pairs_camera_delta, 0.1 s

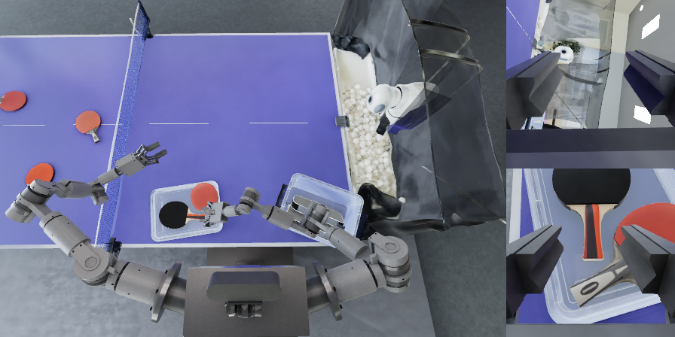R -255 239 1312, -63 20 75, 11 -93 35, 48. L -432 -94 1200, 87 -49 9, -17 -46 -87, 54. Camera 1448, 0 -34 -94

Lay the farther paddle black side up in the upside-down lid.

R: position x=+5 y=-11 z=-24 rotation rx=+0.6 ry=+0.1 rz=-0.5 grip=+2 | L: position x=+2 y=+0 z=+0 rotation rx=+0.2 ry=+0.1 rz=+0.1 grip=+1
